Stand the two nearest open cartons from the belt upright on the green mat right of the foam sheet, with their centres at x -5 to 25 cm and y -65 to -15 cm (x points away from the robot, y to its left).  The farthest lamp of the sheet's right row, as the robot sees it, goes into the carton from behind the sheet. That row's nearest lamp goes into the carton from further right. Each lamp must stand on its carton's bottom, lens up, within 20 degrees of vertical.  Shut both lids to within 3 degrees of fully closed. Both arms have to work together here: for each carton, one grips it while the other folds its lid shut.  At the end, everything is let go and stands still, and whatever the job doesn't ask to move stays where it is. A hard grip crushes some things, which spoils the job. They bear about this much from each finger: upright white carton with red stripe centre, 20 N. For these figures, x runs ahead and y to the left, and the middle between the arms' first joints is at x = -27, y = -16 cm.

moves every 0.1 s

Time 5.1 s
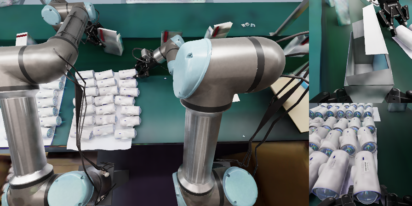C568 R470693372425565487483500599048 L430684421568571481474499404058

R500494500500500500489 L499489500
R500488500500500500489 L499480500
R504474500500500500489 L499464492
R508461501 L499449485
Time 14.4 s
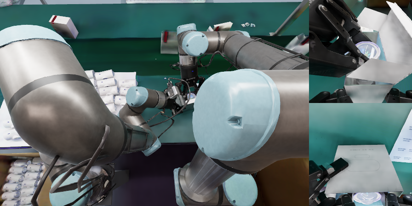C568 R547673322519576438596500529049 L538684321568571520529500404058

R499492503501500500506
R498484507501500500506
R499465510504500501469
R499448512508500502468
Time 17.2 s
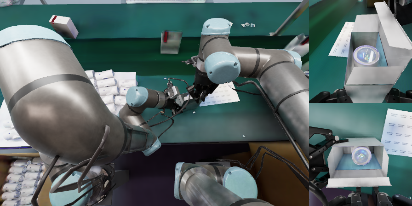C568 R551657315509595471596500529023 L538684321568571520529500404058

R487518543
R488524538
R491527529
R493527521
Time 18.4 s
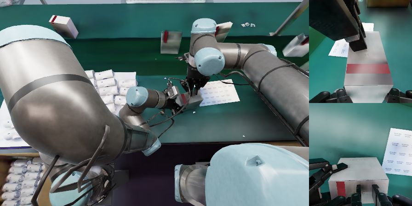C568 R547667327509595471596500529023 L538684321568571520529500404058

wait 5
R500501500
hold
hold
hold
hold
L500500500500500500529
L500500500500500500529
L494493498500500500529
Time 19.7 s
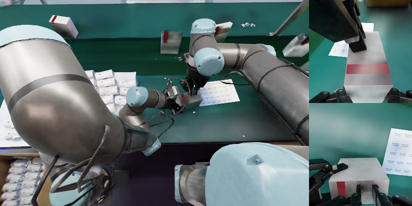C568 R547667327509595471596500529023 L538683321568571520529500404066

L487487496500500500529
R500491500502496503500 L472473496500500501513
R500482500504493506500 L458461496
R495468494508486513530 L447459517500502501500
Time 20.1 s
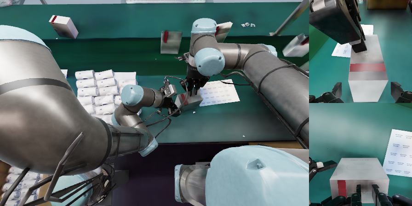C568 R547666327508596472595502532023 L532678321568571520528500404087

R490456489513479518530 L441460537500504500500
R475460472517473524530 L439466559500506500500
R462467457520468528530 L440470574500508500500
R450480444522466530517 L442474584500508500500
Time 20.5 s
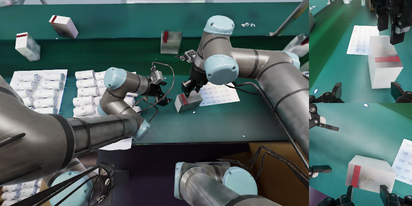C568 R542657321494598484585514551052 L518669332568571517524500403087

R441490437524464531500 L444476590500509500500
R435503437524463532500 L450481595499509500500
R431513439525463532500 L455485599499509500500
R429524444525463533500 L464491603499509500500
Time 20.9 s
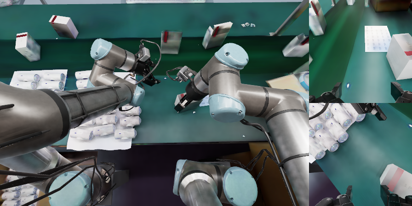C568 R527657305470595497560522577054 L506664355569571512517500401087

R427532449525463533500 L471495605499509499500
R425541455525463533500 L481501607500509499500
R424547459525463533500 L489506608500509500500
R426549463524465532500 L497511608500509500500
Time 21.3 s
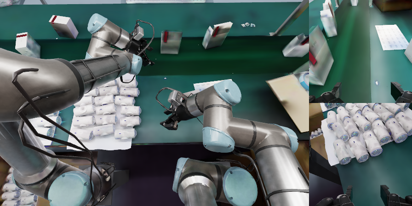C568 R509666294445583501527517595054 L501664380570571507509500400087

R429550465523466531500 L503514608500509500500
R440543470519472526500 L506516603499509500500
R451535475516477521500 L508516598499508500500
R467523482511484514500 L507514581499507500500
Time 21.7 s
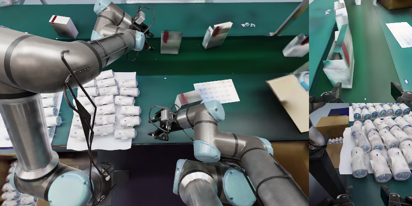C568 R494677286427569497500505600054 L502667406571571501502500400087

R480514489507490509500 L506512566499506500500
R489507494504495505500 L503509544500504500500
R495503497502497502500 L502507526
R497501499 L500505514
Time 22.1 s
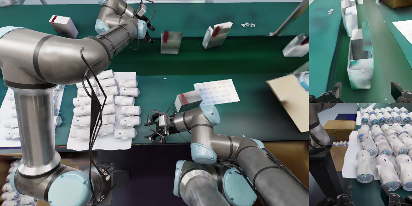C568 R490680284424565495494500600054 L503669418571571499498500400087

L500503506
L500503502
L500502501
L500502500
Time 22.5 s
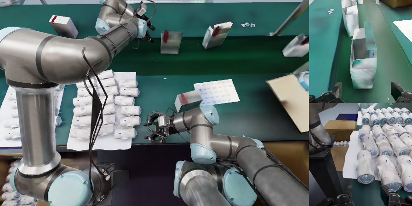C568 R490680284424564495493500600054 L503669419571571498497500400087

hold
hold
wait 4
R491500499 L507506500
R481500499 L514513501500499500500
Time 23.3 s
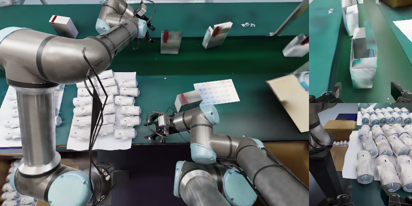C568 R490680284424565495493500600054 L503670419571571498497500400087

R466500498 L525523502500498500500
R454500497500499501500 L535533502
R452505497 L537536502
R454510497 L537536501500498500500
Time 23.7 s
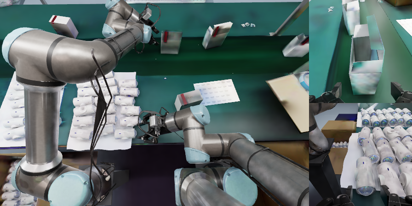C568 R481680284424565495493500600054 L510676420571571499499500400087

R465517497 L533532501
R477523497 L530528501
R486526498 L522520500500499500471
R493528498 L514513500500500500471
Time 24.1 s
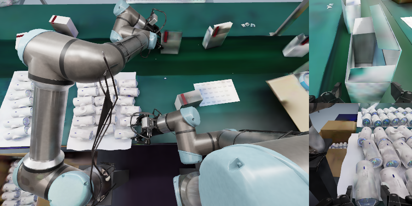C568 R474685284424564494493500600054 L517683420571571500500500400087

R496528498 L508507500500500500471
R498528498 L505503501
R499521498 L503501501500500500488
R500514498 L502500501
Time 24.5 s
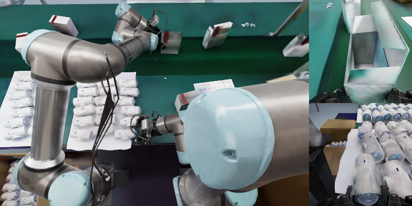C568 R473691283424564494493500600054 L518684420571571500500499400059

R500508498500499500484
R500504498500499500484
R500502499500499500484
hold
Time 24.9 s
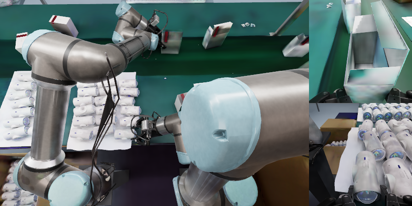C568 R473692283424564494492500600049 L519684420571571500500499400059

R500494499500500500489 L500494500
R500488499499500500489 L499488500
R504474499500500500489 L498478497
R507462500 L498468494
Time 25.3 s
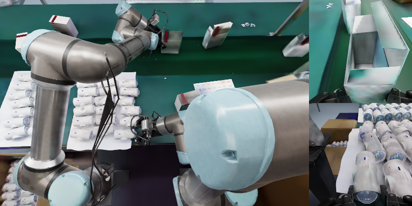C568 R474690283424564493492500600049 L519683420571571500500499400059

R515454502 L496467490
R521450502 L495472485
R522455502 L496480487
R520462501 L497487490
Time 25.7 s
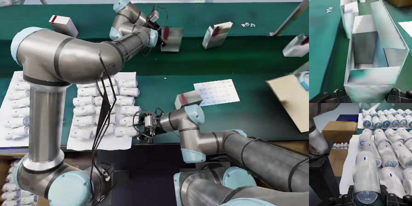C568 R478679284424564494492500600049 L518676418571571500500499400059

R514474500 L498492494
R509483500 L499495497
R505490500 L499497499
R502495500
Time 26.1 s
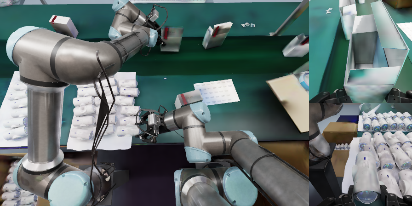C568 R481674283424564494492500600049 L518674416571571500500499400059

R501497501
R500498501
hold
hold
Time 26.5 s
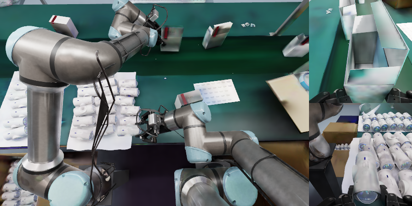C568 R481674284424564494492500600049 L518674416571571500500500400059

hold
hold
L500502500
hold
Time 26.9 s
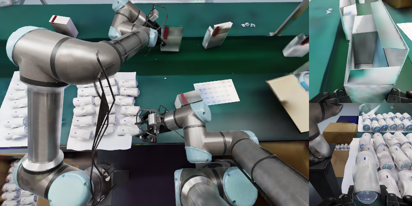C568 R481674284423564494492500600049 L518674417571571500500500400059

hold
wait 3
R509495502498502498490 L495500491
R517490504496503495490 L491500483500498500500
R536478510493507491490 L481499464500496500500
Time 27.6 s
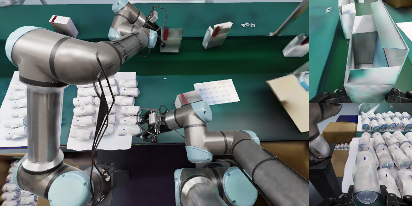C568 R482673284424565494493501600049 L517675415571571500500499400059

R551467516491510487490 L472497448501494500500
R568456520488513483490 L462497431501492500500
R579448523486515480490 L456497418501490500500
R587443524484516478490 L452498409501489500500
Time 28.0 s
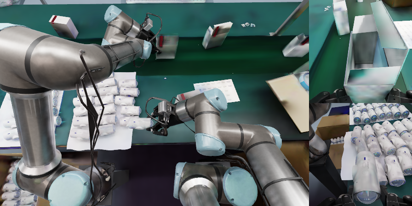C568 R497664290433574495504510599049 L509675400570571504506499400059

R591440524483517477490 L451499404500488500500
R592439529482518476490 L455501400500488500500
R592439534482519475490 L460503397500488500500
R586443547481520474490 L477509396500488500500
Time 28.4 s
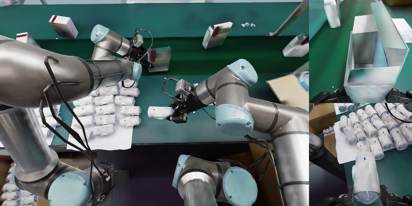C568 R518650298448585492521522595049 L499675376570571511516499401059

R581448558480521473490 L492514395501488500500
R569456574480521473490 L507518406501489500500
R559464586480522472490 L516519417501490500500
R543474597480521473490 L515520440500493500500
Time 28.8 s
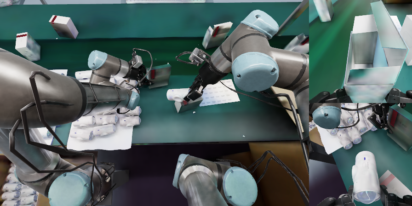C568 R536638314467593485543529585049 L499680353568571518525500403059

R531482605481520474490 L512520460500495500500
R521489610482519474490 L507515477500497500500
R514493612482518475490 L504511488
R509496613482518475490 L502506494
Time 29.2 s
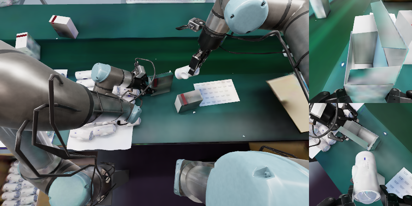C568 R542634340484595474563530572049 L502684346568571520528500404059

R505498613482519475490 L501503498
R485502600480521472490
R466507587478524468490
R441512551477524468490
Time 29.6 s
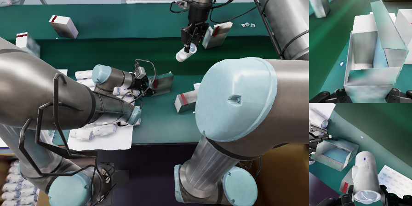C568 R539634365500592460580524555049 L502684345567571520529500404059

R421516519478523469490
R411519489480520471490
R407519469482518474490
R429516454486514480490
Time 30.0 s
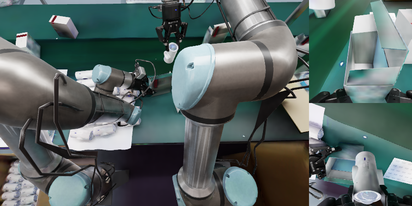C568 R519638366512582444593510536049 L502684345567571520529500404059

R451512444490510485490
R476508439493507491490
R494505437496504495490
R504502443498502497490
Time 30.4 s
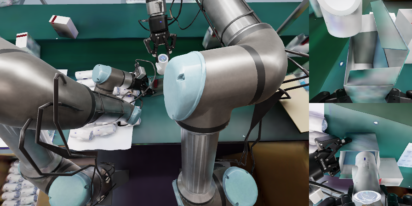C568 R511641352516577438596503529049 L502684345567571520529500404059

R509501448
R507504468
R503508486
R499511501
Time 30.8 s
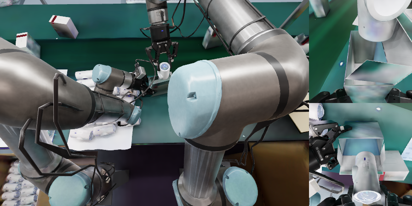C568 R512642343516576437596503528049 L502684345567571520529500404059

R497513512
R497511512
R498508510
R499505506
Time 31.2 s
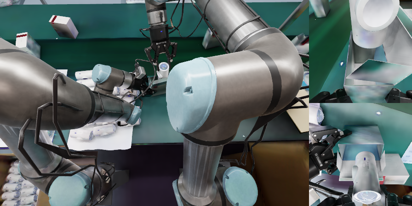C568 R512644346517576437596503528049 L502684345567571520529500404059

R499502503
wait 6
R499504499
R497508499
R497514499
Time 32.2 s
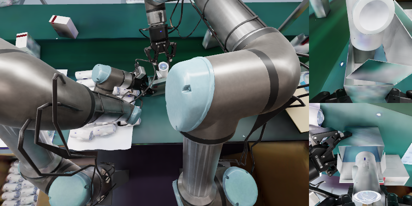C568 R511645346517576437596502529049 L502684345567571520529500404059

R497519499
R498529499
R499537500
R499546500
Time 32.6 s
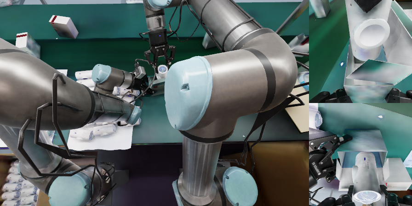C568 R511651346517576437596502529049 L502684345567571520529500404059

R500553500
R500556499
R500557499
R500549499
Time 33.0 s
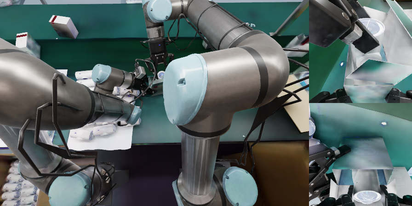C568 R511664346517576437596502529049 L502684345567571520529500404059

R500542499
R500529499
R500518499
R500510500
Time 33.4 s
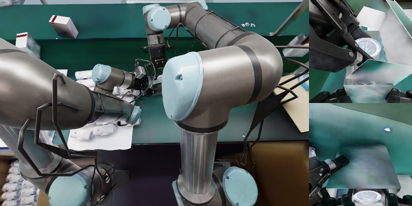C568 R511672346517576437596502529049 L502684345567571520529500404059

R500505500
R500503500
hold
hold
